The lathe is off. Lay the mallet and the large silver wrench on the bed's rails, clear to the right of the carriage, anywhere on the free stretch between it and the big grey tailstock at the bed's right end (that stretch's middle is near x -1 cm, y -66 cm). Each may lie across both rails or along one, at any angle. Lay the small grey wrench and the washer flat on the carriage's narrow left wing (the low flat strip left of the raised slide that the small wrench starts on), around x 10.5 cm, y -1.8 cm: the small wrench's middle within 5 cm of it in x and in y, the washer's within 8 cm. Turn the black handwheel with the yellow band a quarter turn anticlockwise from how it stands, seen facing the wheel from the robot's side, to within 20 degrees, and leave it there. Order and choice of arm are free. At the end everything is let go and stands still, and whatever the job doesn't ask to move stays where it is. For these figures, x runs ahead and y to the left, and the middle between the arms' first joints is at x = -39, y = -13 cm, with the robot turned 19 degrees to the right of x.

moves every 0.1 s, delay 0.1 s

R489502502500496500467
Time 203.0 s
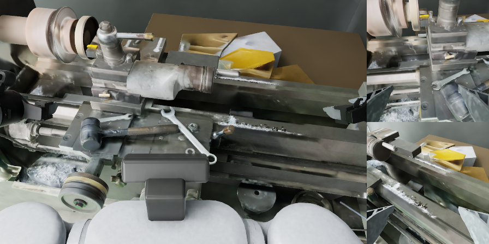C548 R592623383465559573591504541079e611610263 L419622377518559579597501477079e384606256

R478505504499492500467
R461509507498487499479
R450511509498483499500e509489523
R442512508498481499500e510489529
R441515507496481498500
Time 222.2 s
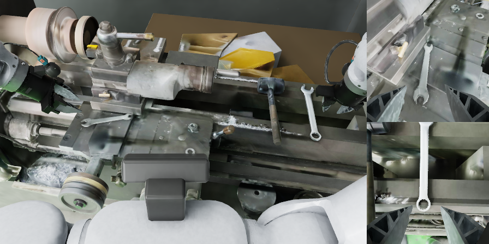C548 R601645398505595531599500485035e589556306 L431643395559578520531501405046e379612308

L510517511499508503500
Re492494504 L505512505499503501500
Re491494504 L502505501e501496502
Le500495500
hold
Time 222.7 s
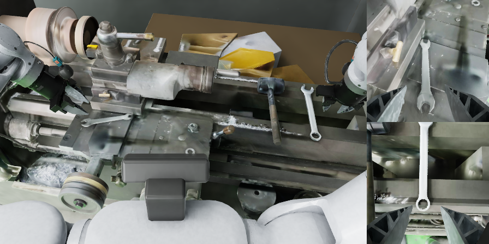C548 R601645398505595531599499485035e586554306 L434649398558581512521500402046e382613317

hold
hold
hold
hold
hold
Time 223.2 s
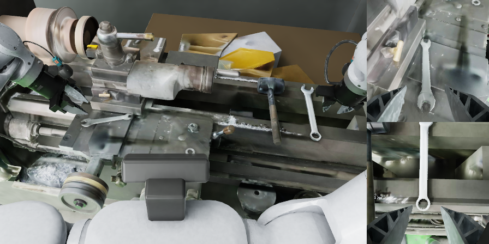C548 R601645398505595531599500485035e586554306 L434649398558581512521500402046e382612317

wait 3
L503509501
L506518502
L508526500
L509528499499502501500
L509524499
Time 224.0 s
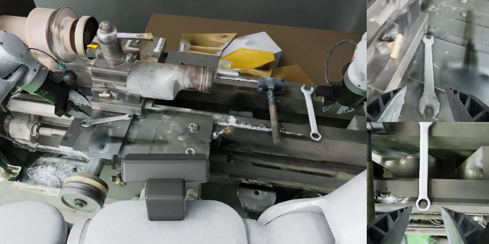C548 R601645398505595531599500485035e586554307 L435655400557581514522501402046e382613317

L508519499
L505513499e500496501
L503510499e500494500
L500504500500500501460
L499502500500500500460
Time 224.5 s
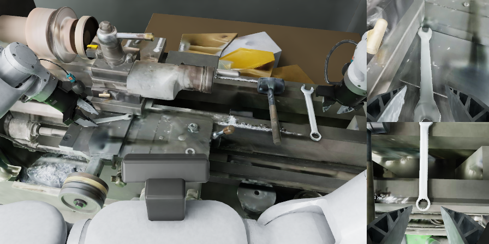C548 R601645398505595531599500485035e586554307 L438662400558581512520500402040e382613318

L499502499500500500467
L500502499499500500473
L500502499499499501473
L500502499499500501473
L500499499
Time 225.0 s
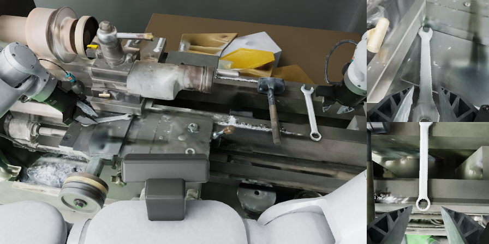C548 R601645398505595531599500485035e586554307 L438662400557581512521500402028e382613317

L500496499
L500497500
L501498501
L501498500
L501498500
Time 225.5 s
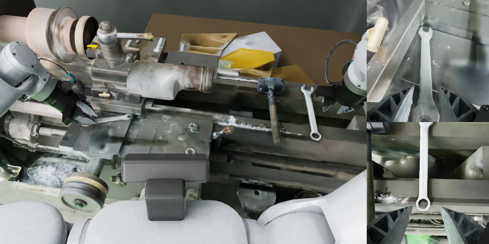C548 R601645398505595531599500485035e586554307 L437662399557581512520500402028e382613317

L501498500
L501498500
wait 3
L499493498
L496487495
L488487487501493498490
L480491479501487496490
L477497475500480495490
L479500477500475496490
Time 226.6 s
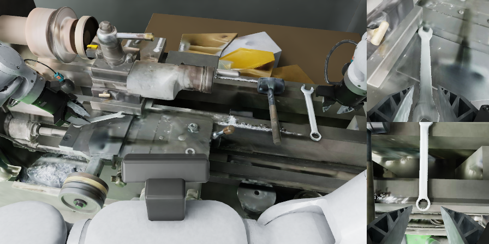C548 R601645398505595531599500485035e586554307 L434656394559579519532499405028e379611307

L480502478500473498490
L481502480500473499490
L483503481500473500490
L484503482499473501490
L486504484498476501490
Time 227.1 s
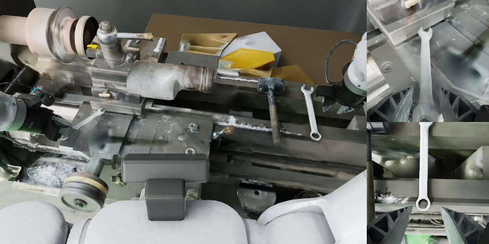C548 R601645398505595531599500485035e586554307 L425656385545576546573498431028e376608282

L487502487499478502490
L490503492499480502490
L493503496499483502490
L497504501499485501490
L499503505499486501490
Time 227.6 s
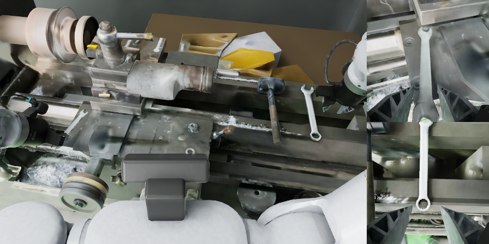C548 R601645398505595531599500485035e586554307 L420658381524578557593499463028e378607272

L503503507498488501490
L505503508498489501490
L505502509499490501490
L506503510499491501490
L507508511499494501490
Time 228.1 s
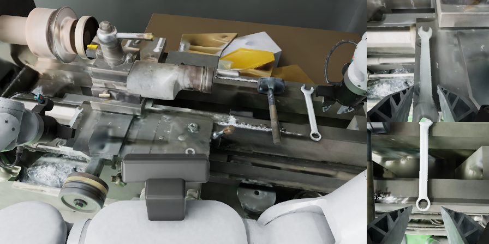C548 R601645398505595531599500485035e586554307 L421659385510580559599499484028e376608279

L508512512499497501490
L504514507
L502513502
L499509499
L499505499
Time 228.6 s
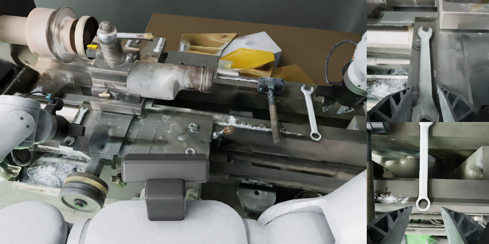C548 R601645398505595531599500485035e586554307 L423663389506581559599500488028e376609286

L499502500
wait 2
L499501500
L499501499
L499500499500500500514
L499499500500500500512
L500490498500500500510
L502481495
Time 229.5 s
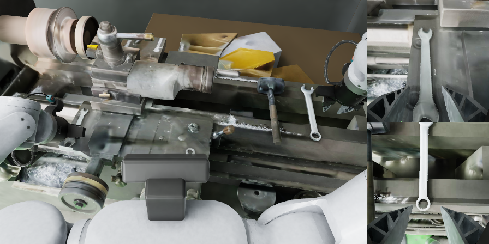C548 R601645398505595531599500485035e586554307 L423664388507581558599500489039e376609286

L517477499502503500500
L532480503503506500500
L550486504503513499500
L559489503503518499500
L563492500502521500500
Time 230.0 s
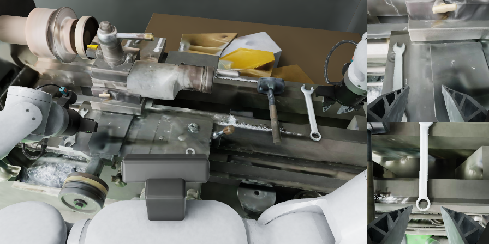C548 R601645398505595531599500485035e586554307 L437656388514580558597500478039e376609293

L563492497501521500500
L561492494498522500500
L558492492497523501500
L553491492496522503500
L551491490495521505500
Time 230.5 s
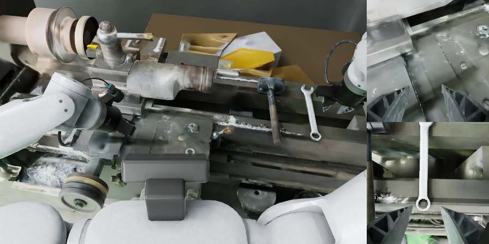C548 R601645398505595531599500485035e586554307 L466653386533582546582499443039e381609313

L544491492494520506500
L538493492494518507500e528439531
L529492495495516511500
L530492493495517513500
L527493493495517515500e558425514
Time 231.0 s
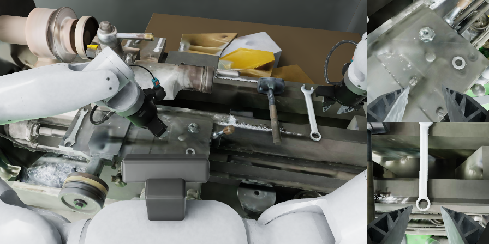C548 R601645398505595531599500485035e586554307 L488651380536591523559497419039e396589331

L524495493495516515500e566430506
L521496495497513515500
L520497495497510514500
L520502494498506508500
L518506495500503504500
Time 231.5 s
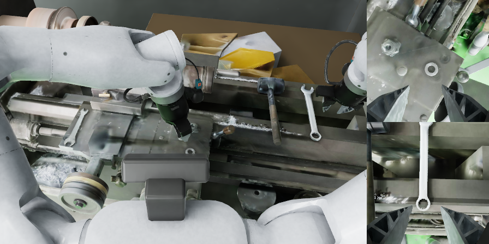C548 R601645398505595531599500485035e586554307 L501649376519598507538499408039e423563336

L510505496e521488495
L503502499e514489493
L498499502
hold
hold
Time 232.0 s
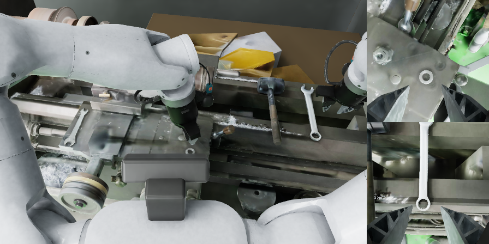C548 R601645398505595531599500485035e586554307 L504651375517598506537499407039e432558335

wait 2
L501510500
L502520500
L501528499e517498502
L501530498e521496501
L498524499
